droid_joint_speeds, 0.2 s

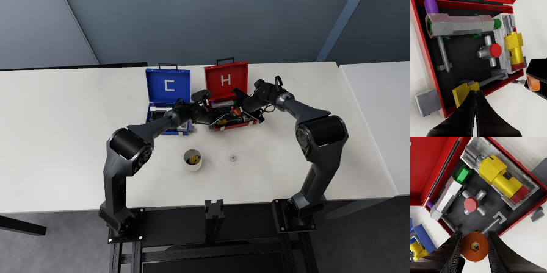R joints 13 106 -67 27 35 37, 397 -144 95, 31 32 -89, -62 -64 -45, 29. L joints -36 115 -79 -26 24 -20, 380 -63 69, 32 -59 -74, -12 -80 58, 0. Camera -153 26 922, 47 -3 -88, -5 -100 0

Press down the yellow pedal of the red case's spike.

[0.00, 0.00, 0.00, 0.00, 0.00, 0.00, 0.84, -0.01, 0.08, -0.02, -0.04, -0.05, 0.04, 1.00]
